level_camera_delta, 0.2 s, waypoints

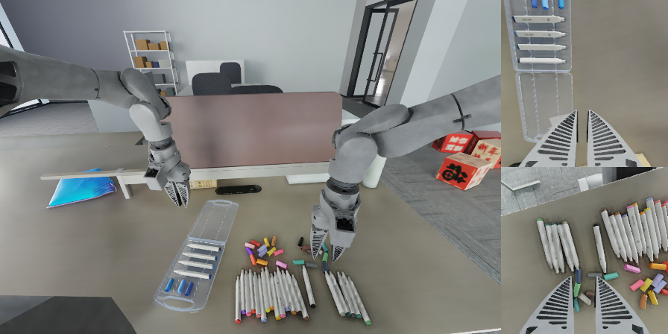R 200 502 369, -1 100 0, -98 -1 21, 39. L -247 463 555, 2 99 12, -99 0 16, 17. Base. Camera 568, -1 50 87, 100 1 0

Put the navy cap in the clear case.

R510520505501500500501 L500500500501500500499 B500500500
